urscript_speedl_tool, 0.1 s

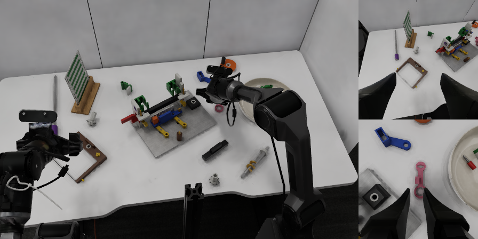R 138 975 765, 11 86 49, 98 0 -21, 21. L -288 746 461, 3 70 72, 100 -1 -3, 73. Camera 1039, 0 82 57, 100 0 0

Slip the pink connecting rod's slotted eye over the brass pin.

speedl(in_tool([-0.004, 0.008, 0.041, -0.01, -0.02, 0.02]), a=5) # right
rq_move(198) # right
speedl(in_tool([0.000, 0.000, 0.000, -0.02, 0.01, -0.01]), a=5) # left
rq_move(71) # left
